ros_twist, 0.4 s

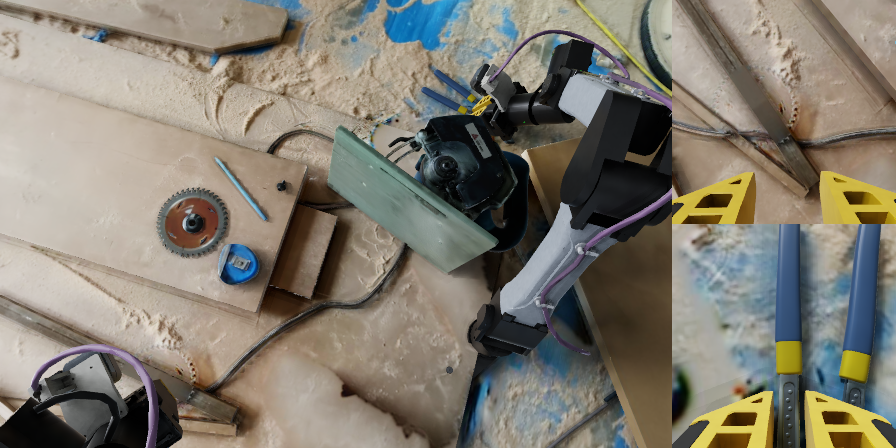R 327 -493 -4, 62 22 -75, 36 -93 2, 11. L 246 233 205, 40 -3 -91, -8 -100 0, 28. Camera 152 1 769, 21 -16 -96, -62 -78 0

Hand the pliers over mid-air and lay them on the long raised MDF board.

right_twist: {linear: {x: 0.007, y: -0.001, z: 0.053}, angular: {x: 0.00, y: -0.01, z: 0.01}}
right_gripper: {position: 0.000}
left_twist: {linear: {x: 0.000, y: 0.000, z: 0.000}, angular: {x: 0.00, y: 0.00, z: 0.00}}
left_gripper: {position: 0.028}
